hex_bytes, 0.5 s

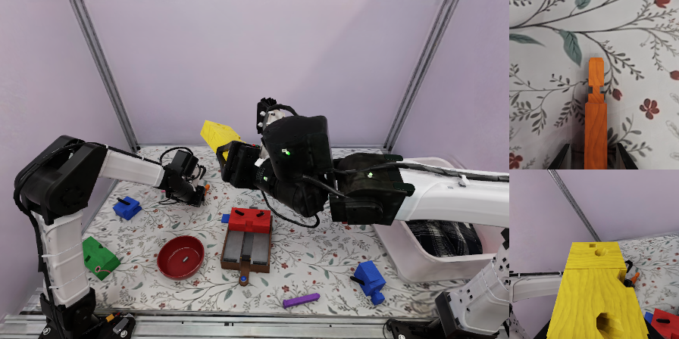R -39 268 361, -60 21 77, 75 50 44, 60. L -209 634 591, 16 86 48, 95 -1 -31, 40. Camera 649, 0 64 77, 100 1 0

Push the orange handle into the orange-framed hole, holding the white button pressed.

800800800800800800CC27FC7FF81180080080097F
